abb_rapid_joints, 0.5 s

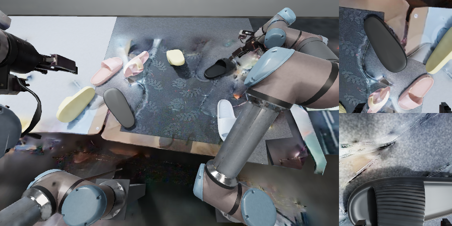R joints 64 -44 62 -105 -66 -57, 796 -399 106, 15 38 -91, -53 81 25, 88. L joints 73 -125 111 -102 -81 -14, 379 344 433, 47 1 -88, 1 100 2, 88. Camera 78 3 764, 44 1 -90, 2 -100 0
T_ROB_R: MoveAbsJ [64.1,-44.0,62.0,-105.3,-66.0,-57.0], vmax, fine, tool0;
T_ROB_R: g_MoveTo 87.6;
T_ROB_L: MoveAbsJ [72.7,-125.3,111.0,-102.2,-81.0,-14.2], vmax, fine, tool0;
T_ROB_L: g_MoveTo 87.6;

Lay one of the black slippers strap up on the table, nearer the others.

T_ROB_R: MoveAbsJ [64.8,-42.6,62.4,-107.4,-65.9,-56.7], vmax, fine, tool0;
